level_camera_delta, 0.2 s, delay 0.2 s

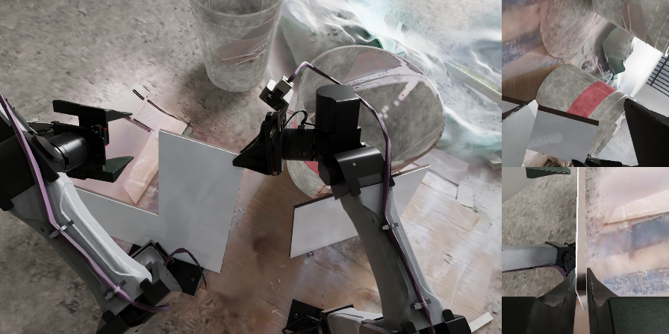R 2 504 244, -95 26 16, 27 48 83, 9. L -224 504 286, 19 68 71, 9 -73 67, 87. Camera 844, 4 91 41, 100 -5 0

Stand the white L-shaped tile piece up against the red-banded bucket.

R476484441512494496491 L503484500511512503499
